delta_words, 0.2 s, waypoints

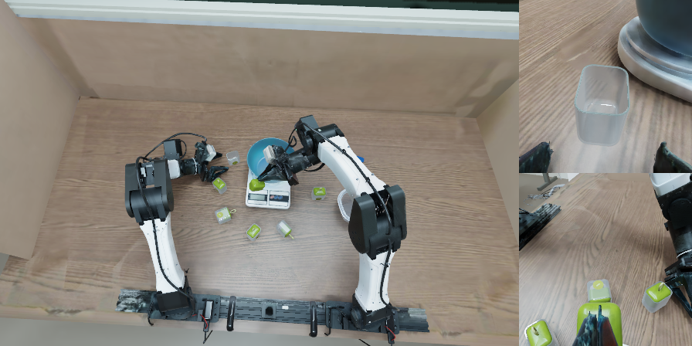R 4 719 354, -87 40 -28, -30 2 95, 3. L -142 902 510, 87 35 35, 40 -8 -91, 60. Camera 928, 0 89 46, 100 0 0

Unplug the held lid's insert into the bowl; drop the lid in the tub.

R right 0 tipaway 0 close 3 L right 1 up 68 near 9 tipaway 6 cw 3 tipright 2 open 1
